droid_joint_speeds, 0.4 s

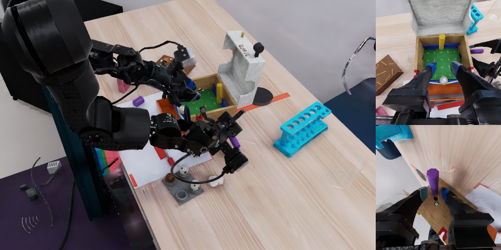R joints 11 -6 20 59 72 -22 -38, 356 -94 49, 65 42 -63, -72 7 -69, 29. L joints -1 -8 43 89 -8 32 31, 312 10 116, 78 -14 -61, -18 -98 -1, 31. Camera -18 -644 771, 29 62 -73, 91 -43 0

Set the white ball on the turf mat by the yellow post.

[0.00, 0.00, 0.00, 0.00, 0.00, 0.00, 0.00, 0.68, 0.15, -0.07, -0.06, 0.25, 0.10, -0.13, 0.40, 0.60]
